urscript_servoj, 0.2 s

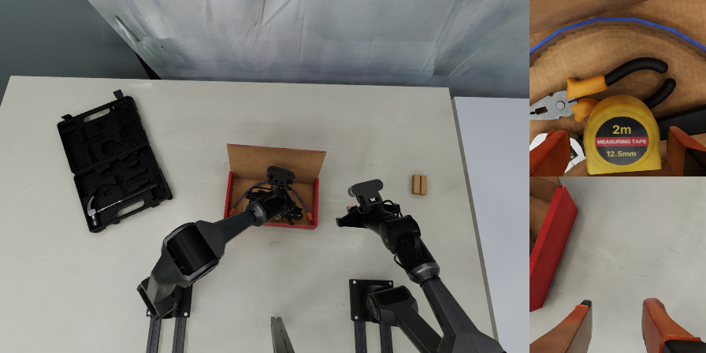R joints 13 66 -34 0 39 0, 238 -232 139, 39 10 -91, 26 -97 0, 36. L joints -51 117 -76 10 51 -42, 260 -3 51, 10 -1 -100, -30 -95 -2, 71. Camera 60 22 971, 31 0 -95, 2 -100 0
servoj([0.2338, 1.1442, -0.6005, -0.0056, 0.6805, 0.0063]) # right
rq_move(163) # right
servoj([-0.8859, 2.0404, -1.3345, 0.1666, 0.8865, -0.7251]) # left
rq_move(73) # left

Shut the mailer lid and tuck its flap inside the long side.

servoj([-0.8973, 1.9998, -1.3182, 0.1900, 0.8839, -0.7523]) # left
rq_move(72) # left
